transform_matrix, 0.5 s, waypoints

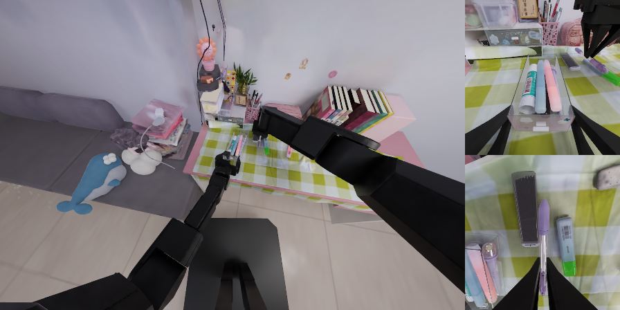R 642 -119 54, 5 0 -100, -22 -97 -1, 8. L 543 30 36, 92 -30 -25, -31 -95 0, 71. Base. Camera 216 25 598, 51 0 -86, 1 -100 0
right matrix: 0.973 -0.225 0.050 0.642 -0.225 -0.974 -0.005 -0.119 0.050 -0.006 -0.999 0.054; gripper: 0.008
left matrix: 0.240 -0.306 0.921 0.543 -0.078 -0.952 -0.296 0.030 0.968 0.000 -0.253 0.036; gripper: 0.071
base: 0.000 0.000 0.000

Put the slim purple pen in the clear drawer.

right matrix: 0.957 -0.280 0.072 0.624 -0.280 -0.960 -0.016 -0.068 0.073 -0.005 -0.997 0.080; gripper: 0.000
left matrix: 0.240 -0.306 0.921 0.543 -0.077 -0.952 -0.296 0.030 0.968 0.000 -0.252 0.036; gripper: 0.060
base: 0.000 0.000 -0.001
